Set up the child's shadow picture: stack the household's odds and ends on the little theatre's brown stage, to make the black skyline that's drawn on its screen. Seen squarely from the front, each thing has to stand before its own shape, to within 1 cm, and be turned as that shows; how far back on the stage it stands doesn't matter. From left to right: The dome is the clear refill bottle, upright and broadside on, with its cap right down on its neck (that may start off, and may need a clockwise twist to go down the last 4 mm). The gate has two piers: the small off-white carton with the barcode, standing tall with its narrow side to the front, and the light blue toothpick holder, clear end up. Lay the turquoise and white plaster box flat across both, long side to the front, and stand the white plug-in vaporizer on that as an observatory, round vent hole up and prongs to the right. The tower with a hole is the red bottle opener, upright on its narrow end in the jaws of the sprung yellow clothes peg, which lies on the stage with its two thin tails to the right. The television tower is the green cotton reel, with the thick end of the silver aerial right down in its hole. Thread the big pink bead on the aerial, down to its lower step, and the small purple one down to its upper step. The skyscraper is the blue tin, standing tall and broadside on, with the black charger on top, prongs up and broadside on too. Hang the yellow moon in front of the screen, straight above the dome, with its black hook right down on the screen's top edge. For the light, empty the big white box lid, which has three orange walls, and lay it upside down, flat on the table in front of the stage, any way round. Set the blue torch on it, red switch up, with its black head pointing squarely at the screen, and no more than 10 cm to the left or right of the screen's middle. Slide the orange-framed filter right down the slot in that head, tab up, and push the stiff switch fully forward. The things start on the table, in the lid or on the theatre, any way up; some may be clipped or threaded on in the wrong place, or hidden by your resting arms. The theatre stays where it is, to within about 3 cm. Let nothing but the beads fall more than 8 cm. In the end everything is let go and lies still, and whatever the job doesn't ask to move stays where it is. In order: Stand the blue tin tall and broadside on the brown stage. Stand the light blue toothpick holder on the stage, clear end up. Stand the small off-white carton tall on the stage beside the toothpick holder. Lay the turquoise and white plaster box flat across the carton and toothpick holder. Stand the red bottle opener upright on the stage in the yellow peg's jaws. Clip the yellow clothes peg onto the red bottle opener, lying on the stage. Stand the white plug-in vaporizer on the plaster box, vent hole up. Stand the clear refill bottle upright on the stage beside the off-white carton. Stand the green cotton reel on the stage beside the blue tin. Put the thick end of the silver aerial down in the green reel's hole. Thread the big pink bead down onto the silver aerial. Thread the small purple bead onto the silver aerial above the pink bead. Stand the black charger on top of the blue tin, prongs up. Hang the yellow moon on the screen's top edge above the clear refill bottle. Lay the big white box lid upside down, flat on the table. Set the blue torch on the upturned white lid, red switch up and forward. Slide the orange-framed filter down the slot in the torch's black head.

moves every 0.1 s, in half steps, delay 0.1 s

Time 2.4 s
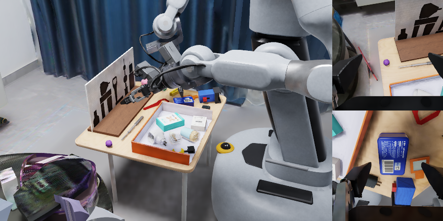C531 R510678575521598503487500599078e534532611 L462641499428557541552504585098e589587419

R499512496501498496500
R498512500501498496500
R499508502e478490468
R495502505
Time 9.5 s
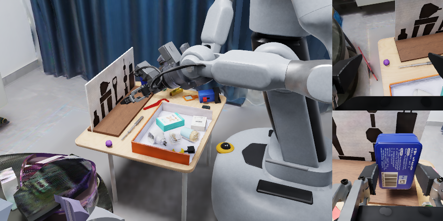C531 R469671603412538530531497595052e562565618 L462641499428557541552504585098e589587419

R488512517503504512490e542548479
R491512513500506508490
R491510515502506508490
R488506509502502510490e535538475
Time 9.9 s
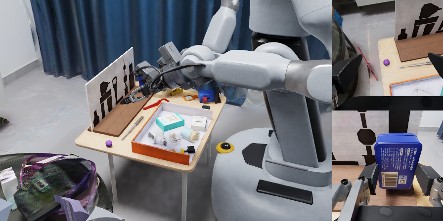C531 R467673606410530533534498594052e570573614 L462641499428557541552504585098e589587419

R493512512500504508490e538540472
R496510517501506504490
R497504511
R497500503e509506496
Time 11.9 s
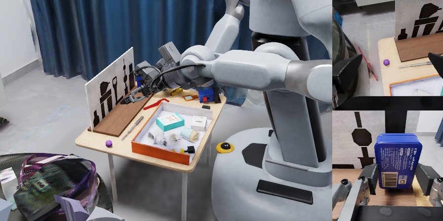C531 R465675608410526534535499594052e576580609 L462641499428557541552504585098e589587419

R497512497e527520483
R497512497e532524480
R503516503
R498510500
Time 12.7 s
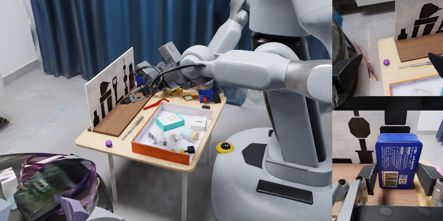C531 R465680609410527534535499594062e581585604 L462641499428557541552504585098e589587419

R499498496498500500505
R500500500
hold
hold
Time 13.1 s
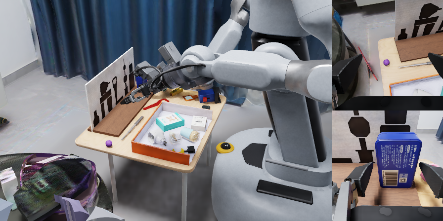C531 R465680608410527534535500594073e582585604 L462641499428557541552504585098e590587419

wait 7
R511498495 L527514500501502498470
R521494493 L553528499502504493470
R529494491 L570540499502506491478
R519494495e536506503 L546522501503504495494
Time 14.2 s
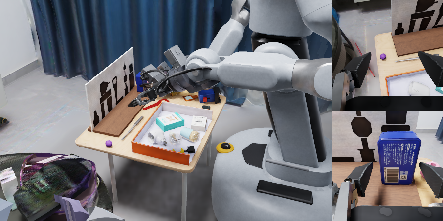C531 R468679607410527535536500593073e584585605 L469644499431558543553501585072e593584417

R529488493e552504510 L548526500502504493500
R547480499498500499500 L556530500502506491500
R555478497 L568538500503506489500e518472475
R533482494e547496515 L545524499502504491500
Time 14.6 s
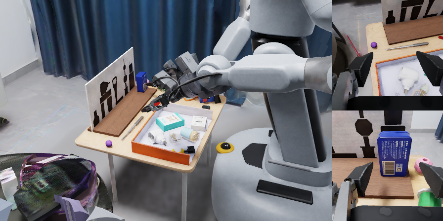C531 R474677606410528534535500594073e591585608 L478649499434560546556498583069e598580415

R533478494495496497500e556490519 L547528499502506491500
R547466513495498495500 L558530500504508491500
R553456524497498497500 L571540497503508487500
R532468506 L547526499502504491500
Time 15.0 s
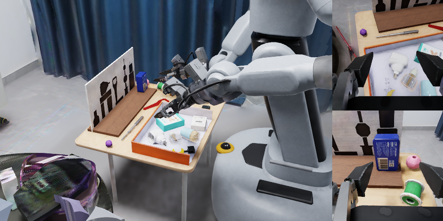C531 R484671607410531532534501594073e603581615 L490656499441563551560491580069e601575410

R532468502495498497500e549476523 L545526499502504491500
R542462510495496495500e561464530 L556532502504506491500
R551456522495496495500 L570540499503508487500
R532468513497498497500 L549530498502506491500
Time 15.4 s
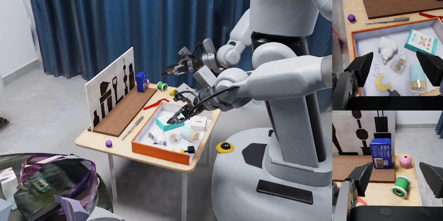C531 R492665609411534529532503595073e613574621 L501661500448566554562485577069e603572408

R529466507495496497500 L543528500502504493500
R540460513495496495500 L557536504504506491500
R550456527496496493500e553440532 L569544503503508487500
R531468509495496495500e541464517 L545532499502504491500
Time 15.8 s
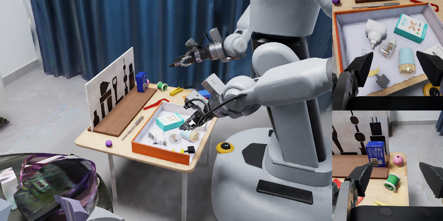C531 R500658613411539526530504595073e620564628 L512668500454567558564480574069e604570407

R530464513495498497500 L535536508502504493500
R541456517495498497500 L540550519502504493500
R547456521497496495500 L542554520502504491500
R529470507 L530538511500504494500
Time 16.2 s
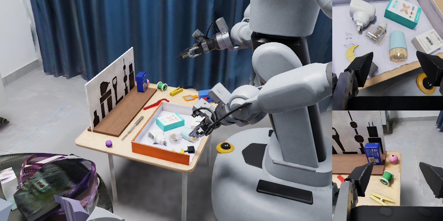C531 R508651616412542523528507596073e627554633 L520676503459568561565475572069e604571408

R522474507 L509516502
R525476508498498499500
R524480513
R518480508500498498500e519472503
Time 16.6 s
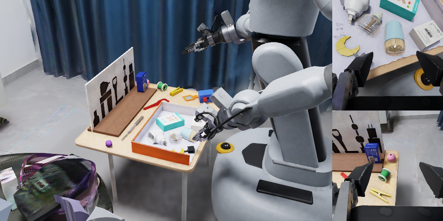C531 R513646619413544521527508596073e630545636 L522679503461569561565474571069e604572409

R515484502e519478501
R512486505
R510488506498500499500
R510488506
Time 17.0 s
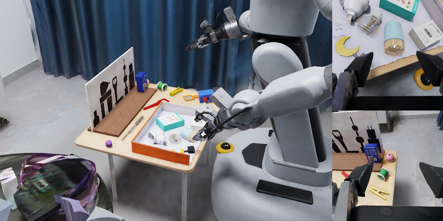C531 R516643619413545520527509596073e633541637 L522679503461569561566474571069e604572409

R510486506
R509490504
R507494502
R502498500
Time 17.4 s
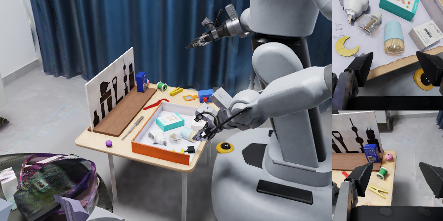C531 R518641621413545520527509596073e633538638 L522679503461569561566474571069e604572409

R502498500
hold
L491514515500498500500
L484524527
L484526527500496498500
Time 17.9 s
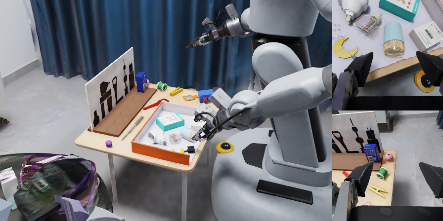C531 R518641621413545520527509596073e633538638 L521681506461569561565474571069e603574411

L489520513
L492518510
L492518508
L494514510
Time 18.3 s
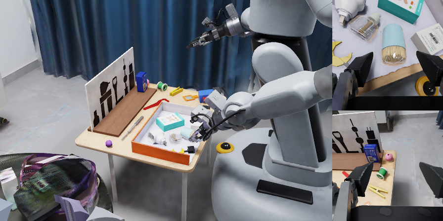C531 R518641621413546520527509596073e633538638 L519685509461569560564473572069e601578415

L496512507
L497508503
L497508503
L495510505
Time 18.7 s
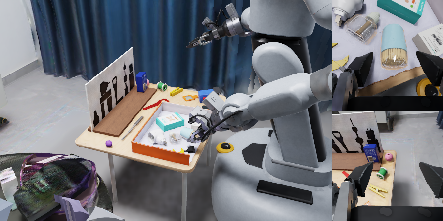C531 R518641621413546520527509596073e633538638 L518687511461569560564473572069e600580417

L495508505
L497506503
L499506502e488502495
L498504500500500500492e490502492
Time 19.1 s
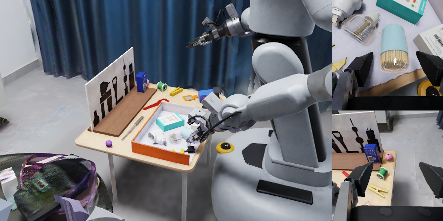C531 R518641621413546520527509596073e633538638 L517688512461569560564473572069e599581418

L499502496500500500492
L500502498500500500484
L500500498500500500484
L500500498500500500484
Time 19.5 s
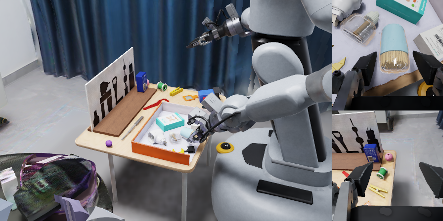C531 R518641621413546520527509596073e633538638 L517688512461569561564473572055e598582417

L500500498500500500484
L500500498500500500484
L500500498500500500484
L500500498500500500484
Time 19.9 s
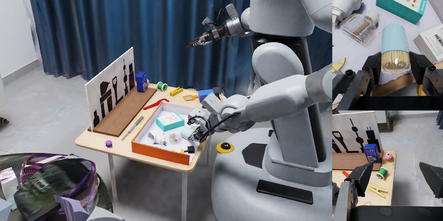C531 R518641621413546520527509596073e633538638 L517688512461569561564473572040e598582417

L500500498500500500492
L500500498500500500492
L500500498500500500492
hold
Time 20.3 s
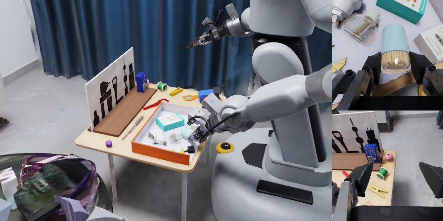C531 R518641621413546520527509596073e633538638 L517688512461569561564474572040e598581417

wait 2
L500480500500498498490
L500458500501496496490
L488436509505486486490
L477430514507478478490
L462432528508476475490
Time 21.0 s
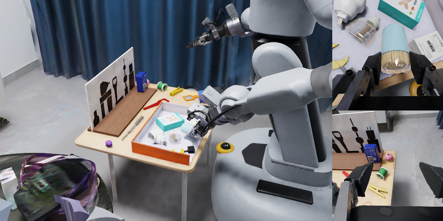C531 R518641621413546520527509596073e633538638 L517681512463572559556467576040e601580417

L456446530508476475490
L450458531509474477490e479532532
L451468529506474476490e468534531
L456478530506478474490
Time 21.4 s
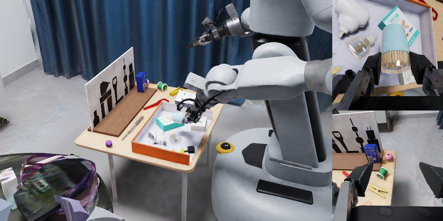C531 R518641621413546520527509596073e633538638 L509672517467576556532453582040e600585424

L452478532508476475490
L451486527506476476490e428530500
L459492525506478474490e426528500
L461494526506478474490
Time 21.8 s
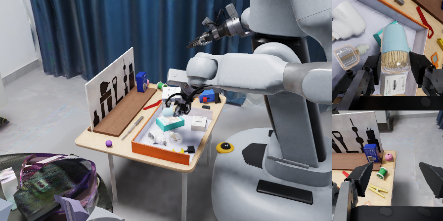C531 R518641621413546520527509596073e633538638 L500668523473579555506445583040e591592430

L461496526506478474490
L459496527506476474490e453526545
L456498523506476474490e453524543
L459500525506476474490
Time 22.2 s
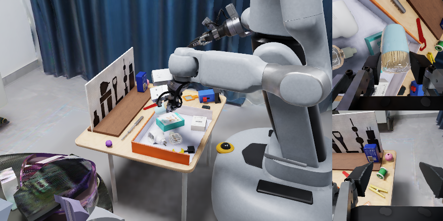C531 R518641621413546520527509596073e633538638 L493667529481581555480442579040e581598438

L459500525506474474490
L461500526508474473490e445514528
L461502524507476471490e433510511
L461506518503478472490
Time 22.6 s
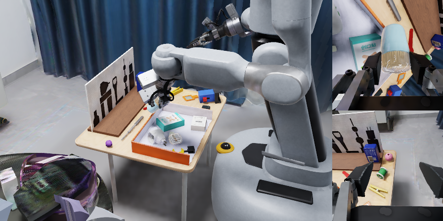C531 R518641621413546520527509596073e633538638 L485667535487582556454445569040e572601448

L461502526506476474490
L461502526508476473490e440502517
L461502524507476471490e433498504
L462506520503478472490
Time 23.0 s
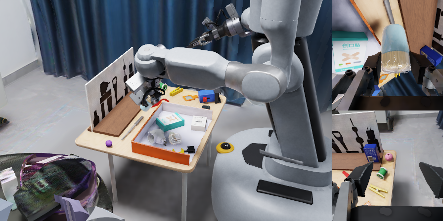C531 R518641621413546520527509596073e633538638 L478666540492580559434452557040e562602453

L464504528505478472490
L460504529507476471490e438494517
L457506527507474471490e434490506
L456512523503478472490
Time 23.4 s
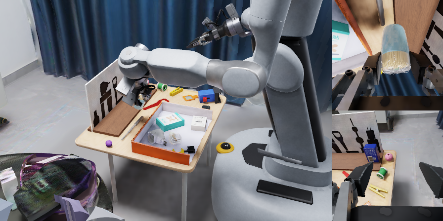C531 R519641621413546520527509596073e633538638 L469666546499578563414467539040e549601458

L460510531505478472490
L456510532506476474490e439484521
L463514526504480476490e440482507
L473516515502488483490
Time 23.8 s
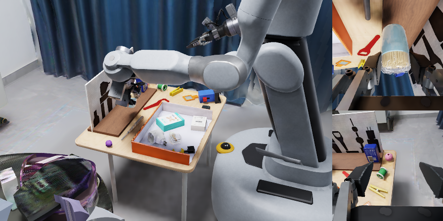C531 R519641621413546520527509596073e633538638 L459668552503575566404484522040e537599463

L481516515503490487490
L485516514503492487490
L488516511501492489490e464486488
L488512509502494493490e468488481
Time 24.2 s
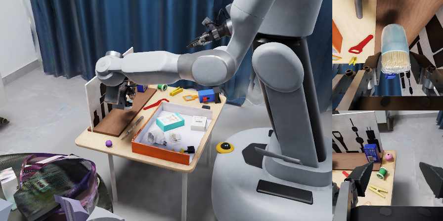C531 R519641621413546520527509596073e633538638 L455671555505573569401493515040e530596466

L494516500499498494490
L494512508500496494490
L492508510501496496490
L492508510502496493490
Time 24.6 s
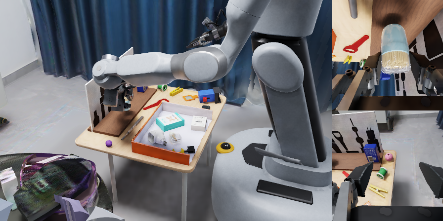C531 R519641621413546520527509596073e633538638 L453673556506572569401497511040e526594465

L495504505
Le494498493
Le498498490
hold
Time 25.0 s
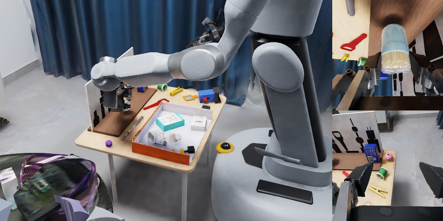C531 R519641621413546520527509596073e633538638 L452674556506571570400500509040e524593466

hold
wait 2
L499508504497500503490
L499516504495498505490
L503516505
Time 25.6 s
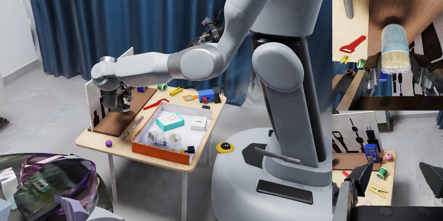C531 R519641621413546520527509596073e633538638 L451675557505572569400498509040e524593465

L507514502
L504514501
L502514501
L502512501
